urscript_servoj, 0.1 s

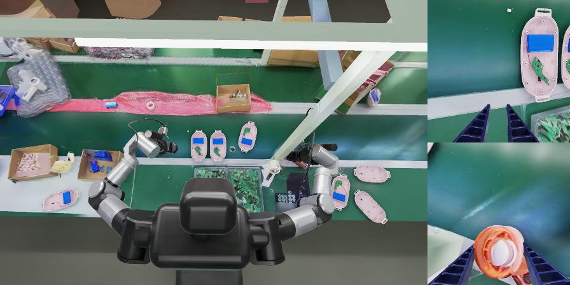R joints -29 -62 14 -53 -89 65 -133, 426 -482 49, 40 28 -87, 33 -93 -15, 63. L joints -37 52 -27 -102 64 78 50, 420 179 107, 26 -30 -92, -2 -95 31, 24. Camera 5 -35 1334, 36 0 -93, 1 -100 1
servoj([-0.5104, -1.0769, 0.2398, -0.9175, -1.5568, 1.1296, -2.3273]) # right
rq_move(100) # right
servoj([-0.6460, 0.9099, -0.4735, -1.7843, 1.1102, 1.3556, 0.8673]) # left
rq_move(197) # left

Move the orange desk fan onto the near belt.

servoj([-0.4993, -1.0841, 0.2301, -0.9307, -1.5633, 1.1253, -2.3293]) # right
rq_move(202) # right
rq_move(195) # left
